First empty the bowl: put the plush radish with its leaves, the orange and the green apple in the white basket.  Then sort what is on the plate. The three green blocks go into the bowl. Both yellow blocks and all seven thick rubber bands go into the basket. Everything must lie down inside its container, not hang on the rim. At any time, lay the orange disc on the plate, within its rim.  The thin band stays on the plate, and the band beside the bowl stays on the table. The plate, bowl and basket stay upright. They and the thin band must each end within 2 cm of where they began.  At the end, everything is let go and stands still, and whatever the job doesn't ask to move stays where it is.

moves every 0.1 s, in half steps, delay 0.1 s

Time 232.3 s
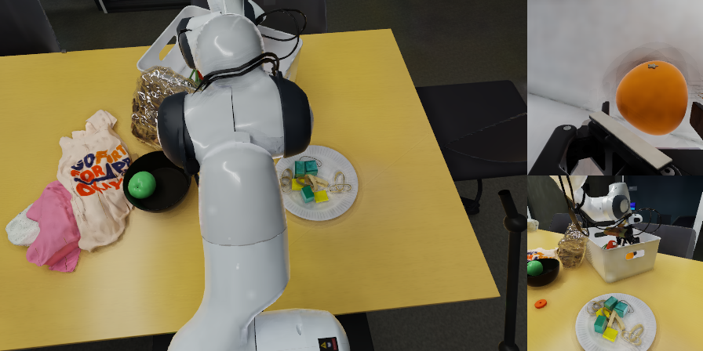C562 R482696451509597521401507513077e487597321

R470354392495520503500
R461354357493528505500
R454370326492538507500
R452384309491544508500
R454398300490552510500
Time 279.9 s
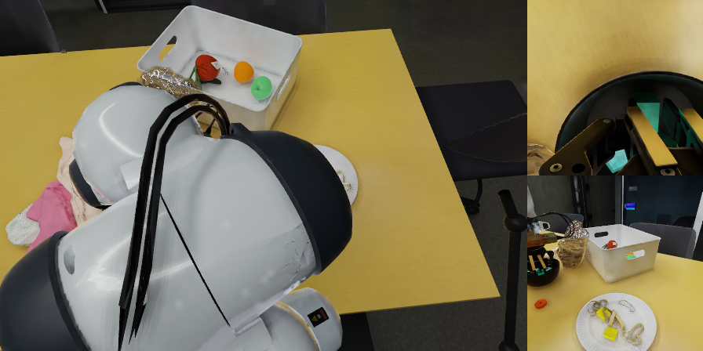C562 R440697345500600500468500405035e486558266

hold
hold
hold
hold
hold
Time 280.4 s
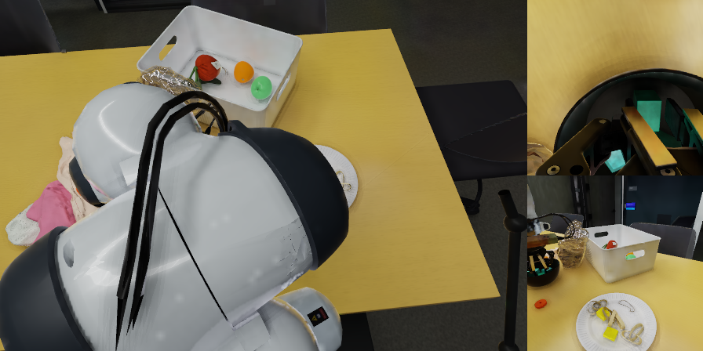C562 R440697346500600500468500405034e486558266

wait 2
R501474498
R501448498
R520406501
R541368499
R591366501500504500500
R632378500
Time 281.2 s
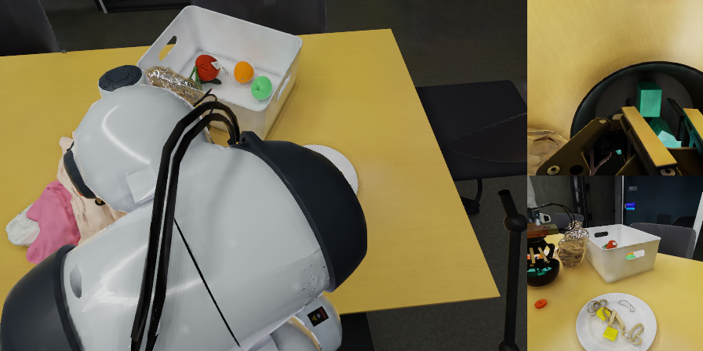C562 R441687348500600499468499405034e489557261

R668408500501506498500
R686434497501508498500
R693454495501508496487
R694466493501508493487
R691476493501508493490
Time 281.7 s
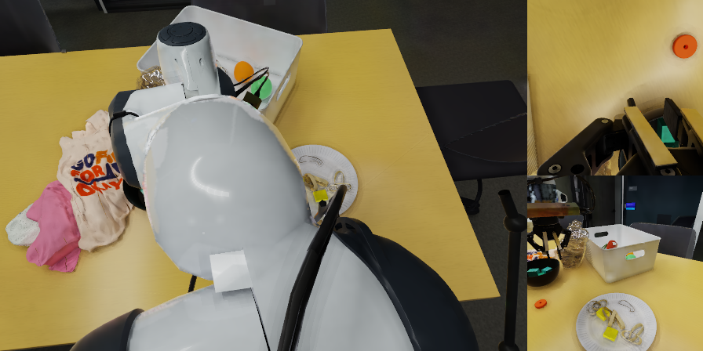C562 R469672352497600499464498407027e499556248

R691482493501508493500
R689494494501508493500
R689502494501508493500
R685512496501506493500
R684520503501506493500
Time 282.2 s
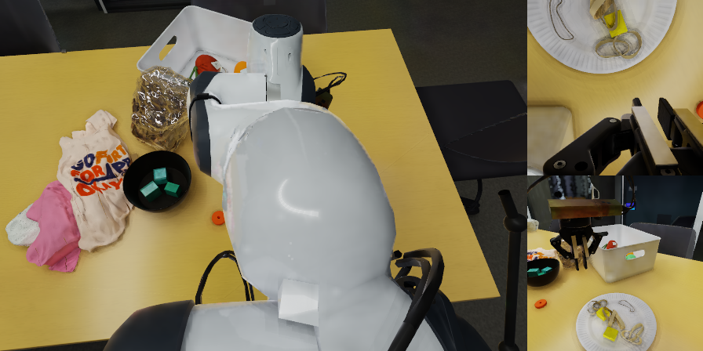C562 R505671353497600500457498410021e503557245

R669546509501504493500
R657570514499504492500
R615582512497502490500
R578582511496500492500
R541556509496500492500
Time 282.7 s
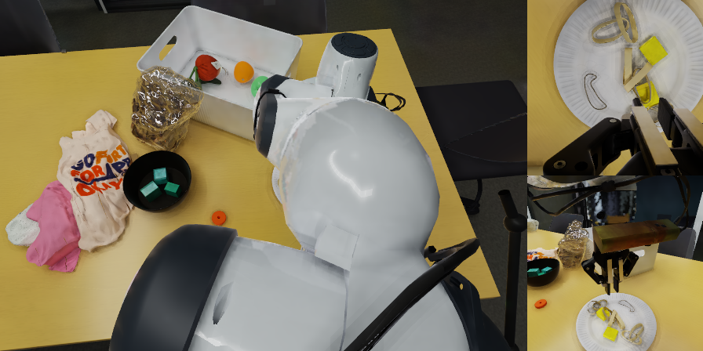C562 R530681354498600501455500411021e504557252

R519530508
R512508507
R506498505
R505494504
R503496502
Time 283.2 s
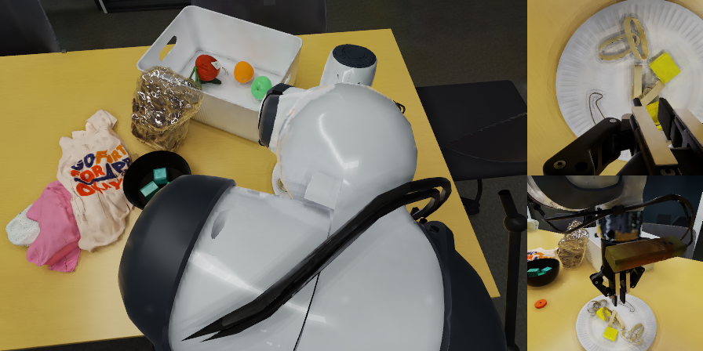C562 R533685355500600499455499411021e503557259

R502496501
hold
hold
R504498498
R502500497
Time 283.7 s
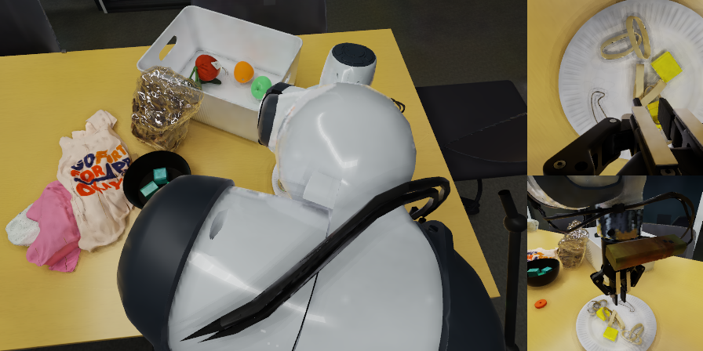C562 R533685355500600500455500411021e503557259

hold
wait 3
R515518491
R528536484
R529560482
R526580483
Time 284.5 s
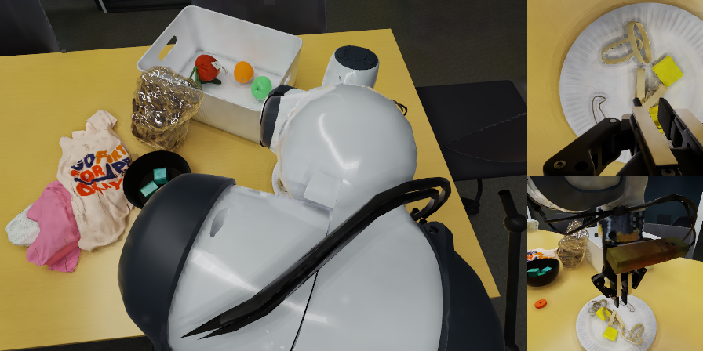C562 R535687354501600500455501411021e503557261

R516578490
R508572496
R506558499
R503548502
R500540503
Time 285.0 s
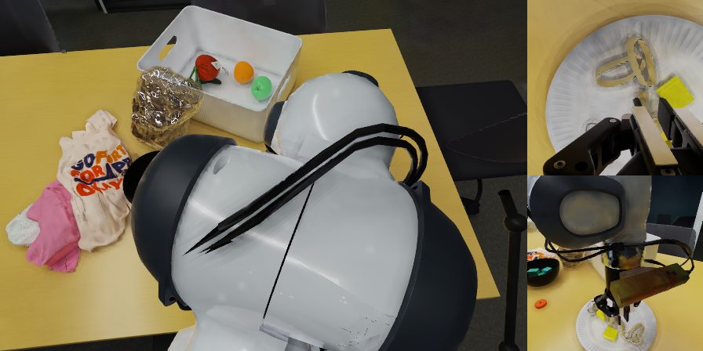C562 R537699352501600500454500411021e502558268

R498534503
R496524502
R495516503
R495510503
R492508504
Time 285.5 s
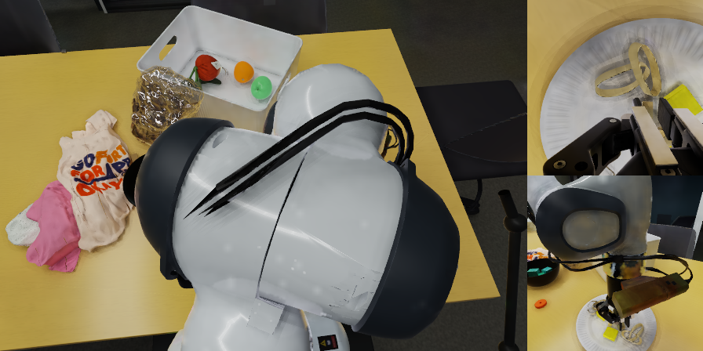C562 R538702352501600500454500411021e502559272

R492506504
R492506504
R495506503
R499506502
R503504500499498502479
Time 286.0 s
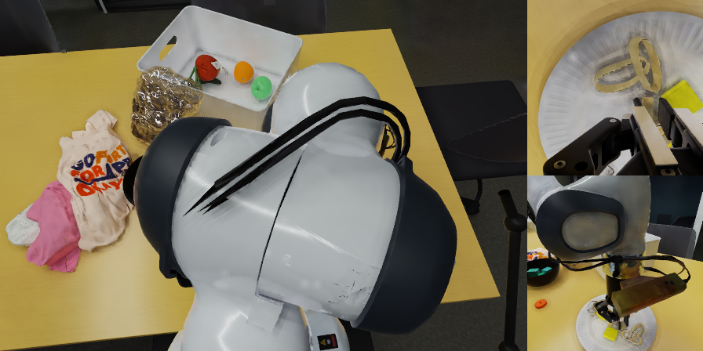C562 R537702353500600500455500411021e501559273

R503502500500500500479
R504500501500500500482
R503498502500500500490
R507496508500500500490
R510494513500500500490
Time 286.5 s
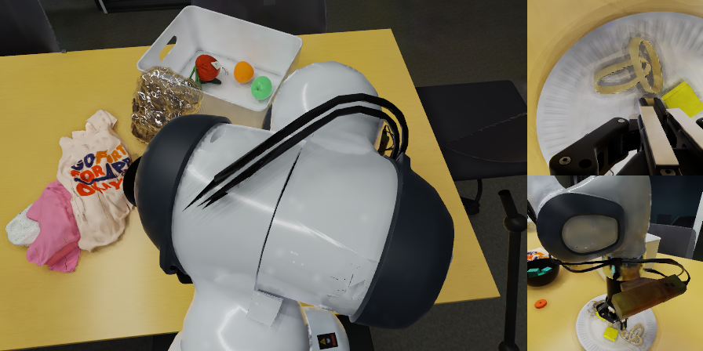C562 R537703353500600500455500411010e501559274

R512492517
R514492518
R513482516
R511474511
R506446505
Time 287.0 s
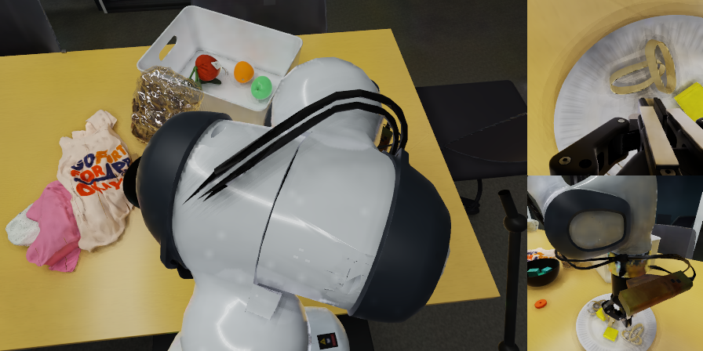C562 R540701356501600501455502411010e501559273

R503420500
R501408496
R499406489
R500428484
R499454482
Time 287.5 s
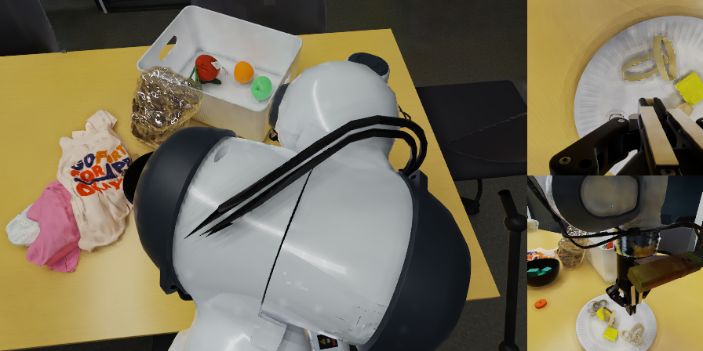C562 R540690359499600501457501410010e502558269

R502474481
R503486480495504496491
R505490481495504496491
R505490481495504496491
R502488484
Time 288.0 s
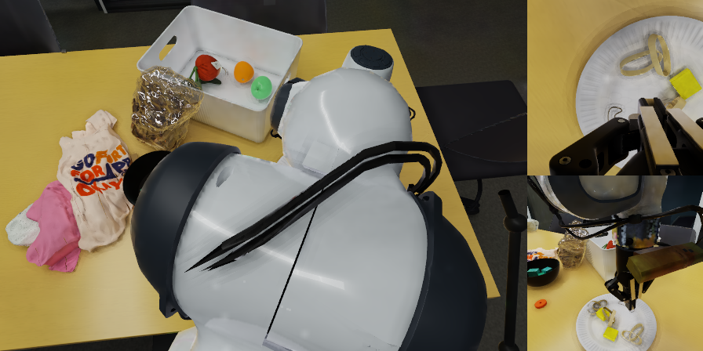C562 R540688358500600500456500410010e503558265

R502490488
R498492493
R495496496
R495500496
R497504498
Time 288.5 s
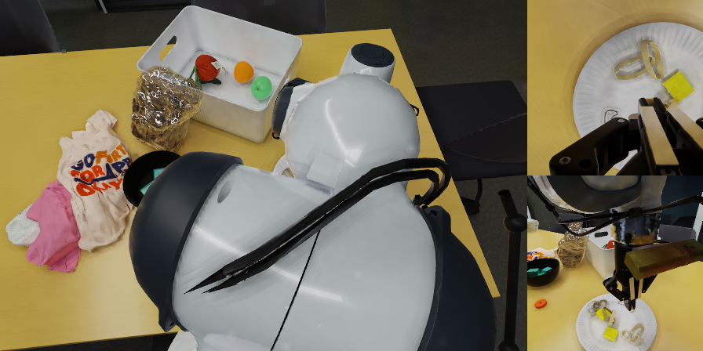C562 R540686356500600500455500411010e503557263

R500504500
hold
R502502504
R502502504
R502502504
R502502504
R502502504
R502502504
R489482517
R475464531
R450428557
R430398575
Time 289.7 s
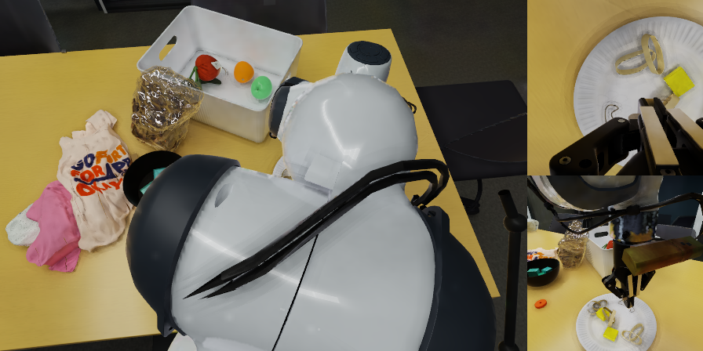C562 R538683359501600500455501411010e503557262

R414374590
R404364595
R399368601
R395378603
R387400614
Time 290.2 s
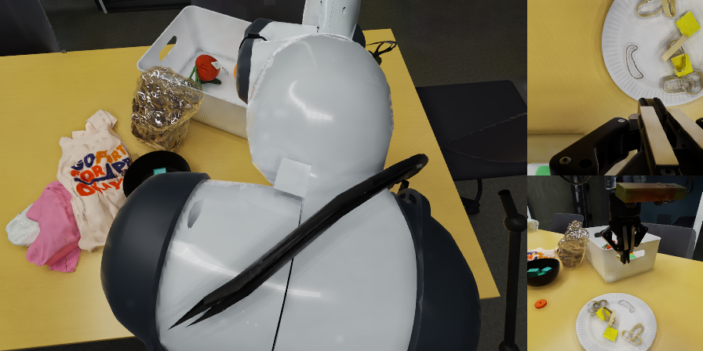C562 R522660376502600502456503410010e500557264

R381424625496502505491
R378480638493502505491
R379526646492502504491
R392586639490502503491
R404626631492502501491
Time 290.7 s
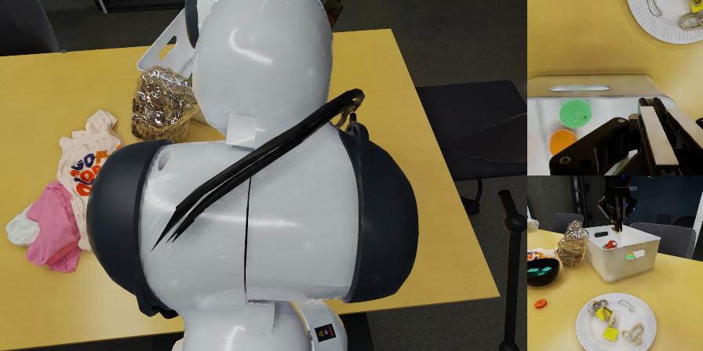C562 R501652397501600503456503410010e494561277

R423658610493502502491
R437674596
R451676571
R461674556
R471644540
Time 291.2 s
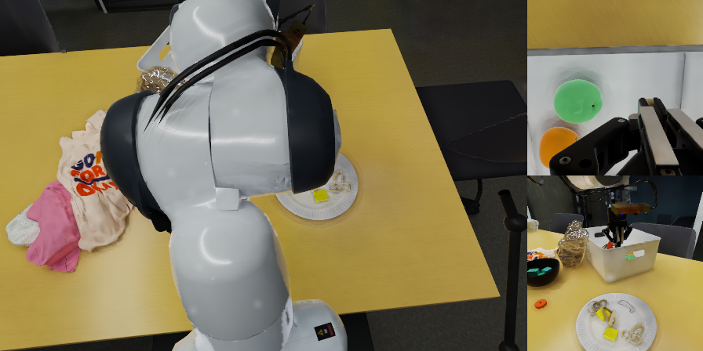C562 R491679409502600499456500410010e487570297

R476616530
R483584525
R485566522
R486542517
R488526516
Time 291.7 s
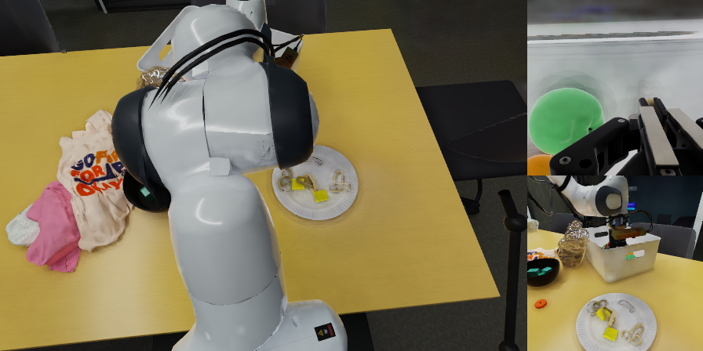C562 R489698412502600499455500411010e484578306

R487514513
R487508513
R489508511501500506517
R489508511501500506517
R491510508500498503516
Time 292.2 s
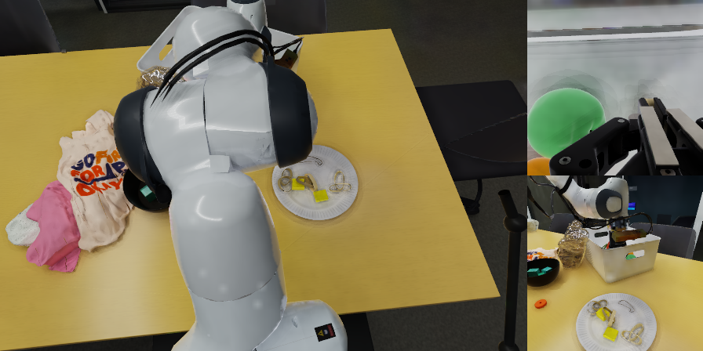C562 R489699413501600499454500411014e484579307

R495508506500498503507
R496506505
R500504503
hold
hold
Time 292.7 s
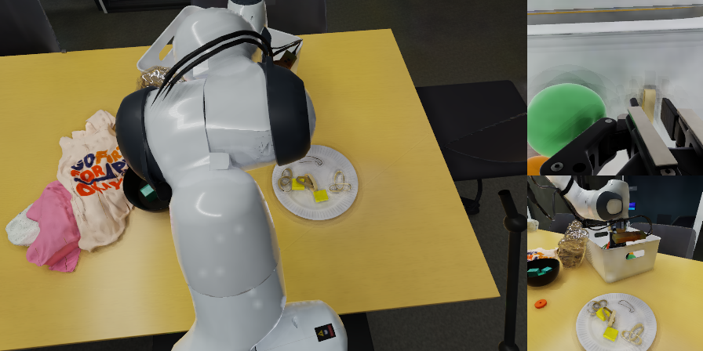C562 R488701414500600499455499411027e484580308

hold
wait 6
R500470497
R500444497
R505392491500498500500
R510348477498496499500
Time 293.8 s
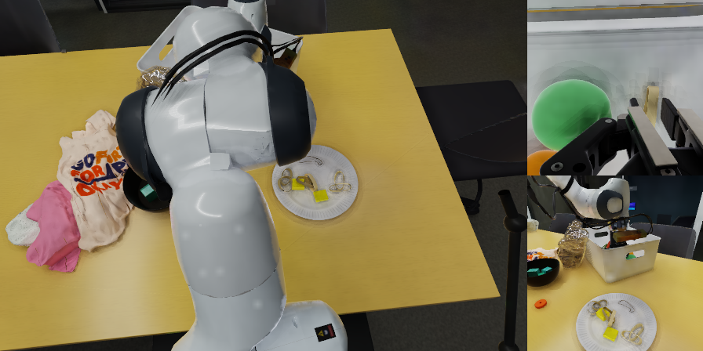C562 R488698415499600501455500411027e485579307

R521320451497490498500
R530308427495486496500
R543326391495480496500
R550348363497478495500
R566398333497474495511
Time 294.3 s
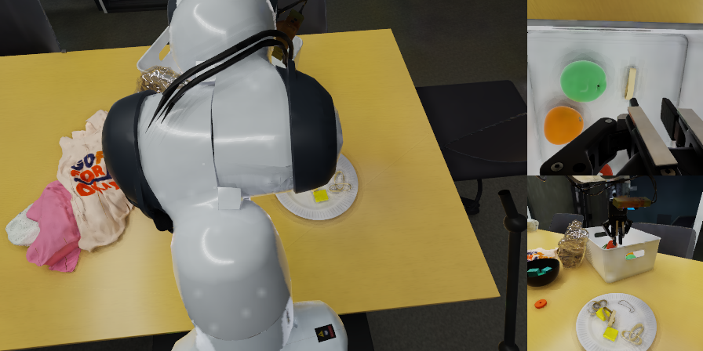C562 R490668410498600501462501408027e489568293

R576440310497470495511
R583492298495468496508
R587526293495468496500
R584562304498470496500
R578584314502472497500
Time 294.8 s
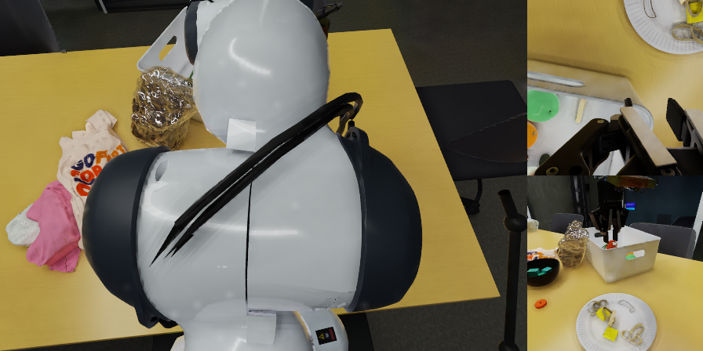C562 R505660379499600498480498402037e497558267

R565608337502476497500
R554622354504480498500
R536610393503486500500
R521594428501490498500
R511556460502494497500
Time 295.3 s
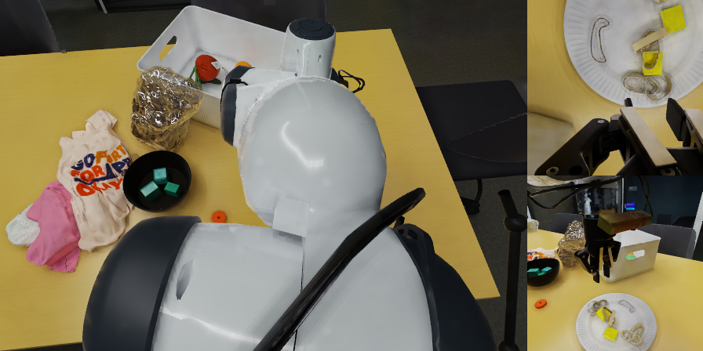C562 R514679358499600499490499401037e501556255

R506528479
R509510489
R511504493
R511502493
R511502493
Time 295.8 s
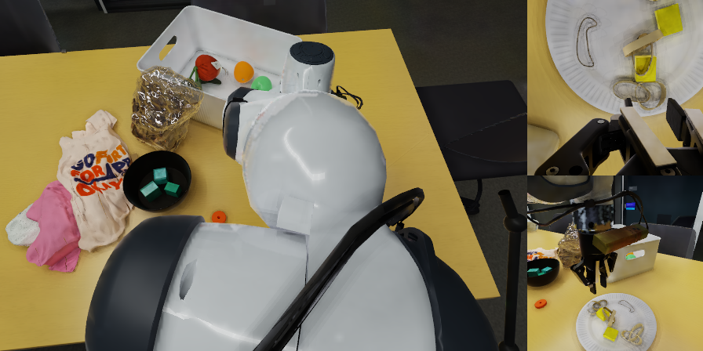C562 R515684355499600500491500400037e501556254

R508502493
R505500494
R499498494
R497496498
R494496498
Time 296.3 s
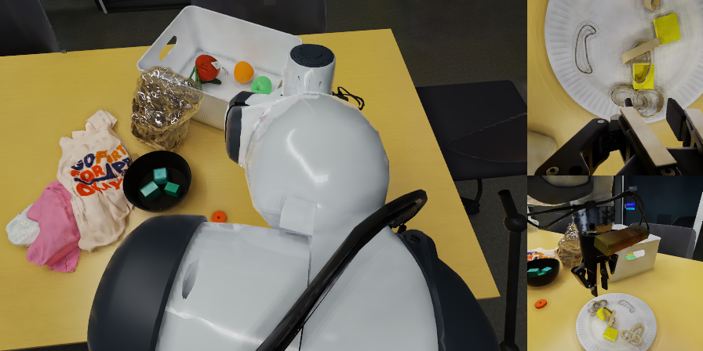C562 R516684354501600499493500400037e501556254

R494496501
R494498501
hold
hold
hold
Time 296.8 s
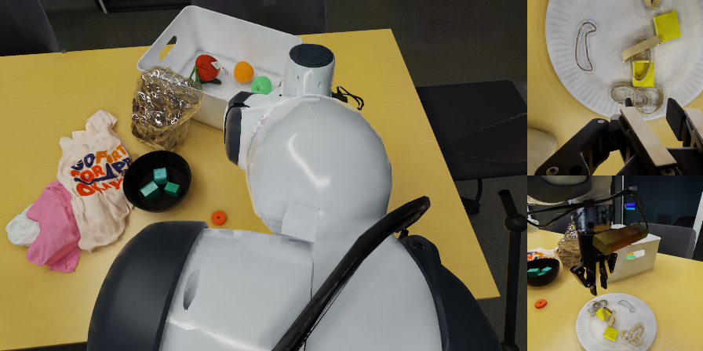C562 R515684354500600500493500400037e501556253

hold
hold
hold
R518516499
R536530500
R538554500
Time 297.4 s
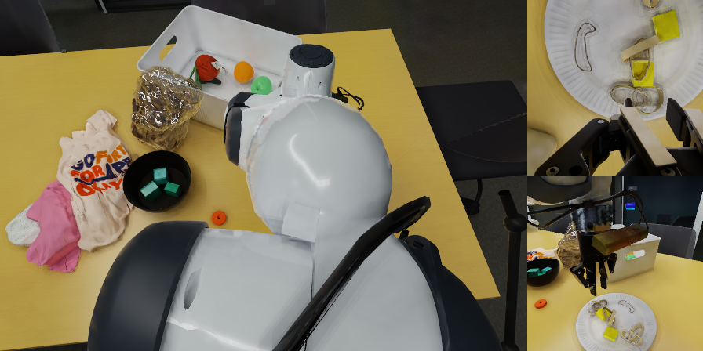C562 R517684354500600500491500400037e501556255

R536574503
R523578506
R512572507
R505560509
R503550510
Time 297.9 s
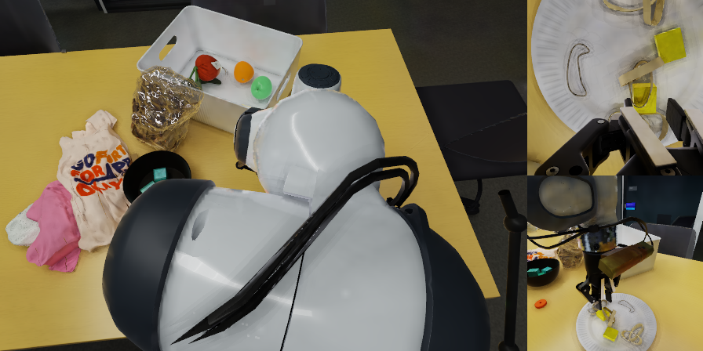C562 R521695353502600500490500400037e501557261

R501542508
R501536508
R501528508
R502520507
R502514507
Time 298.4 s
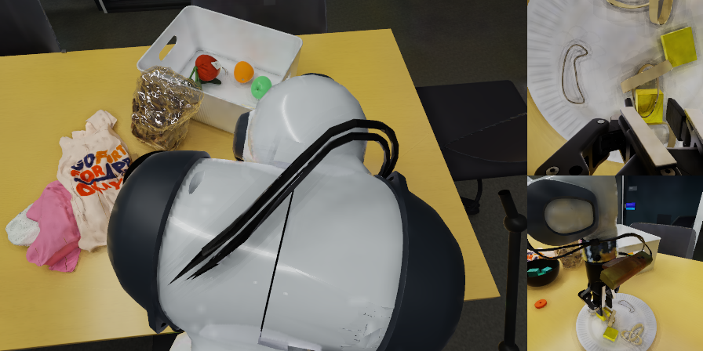C562 R521699353502600500491500400037e500558266

R502510507
R501510508
R499510507
R502508507
R503506505
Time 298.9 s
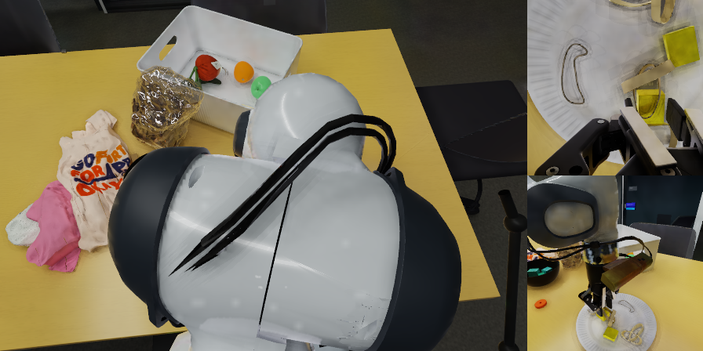C562 R521700353500600500491500400037e500558267

R503504505499498502463
R503500505500500500463
R502500504500500500467
R502498501500500500475
R504482498498500493475
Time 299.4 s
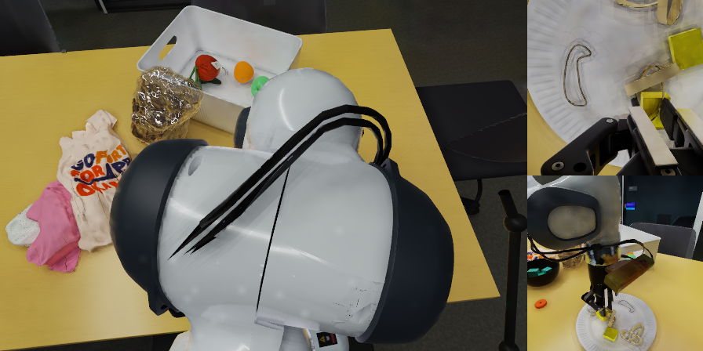C562 R521701354500600500492500400025e500558269

R505468497497500488475
R507440495495500478490
R505414491492502468490
R502400488493504467490
R503398487496506466490
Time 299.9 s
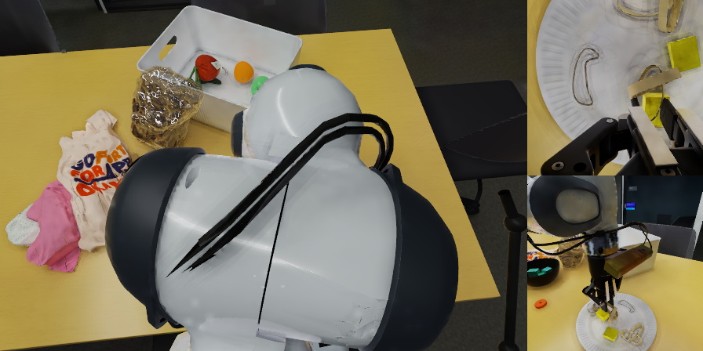C562 R522696356510599497495498400025e500558266

R508424483499506476490
R514450483500506484490
R516472482499506489490
R518484484499506492490
R515488484499506492490
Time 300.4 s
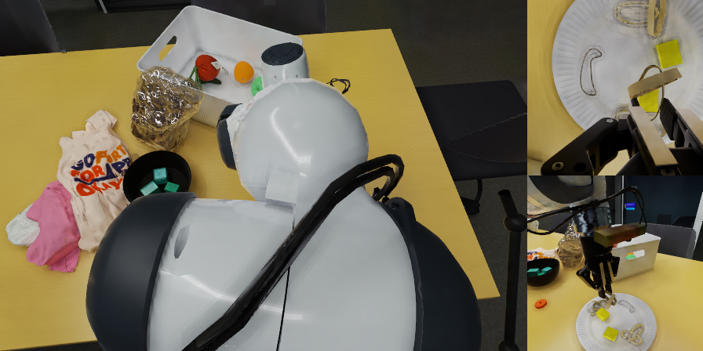C562 R521686356518598496494497400025e500557259

R514488486499506492490
R510488487501504493490
R505488491
R502492494
R499498494
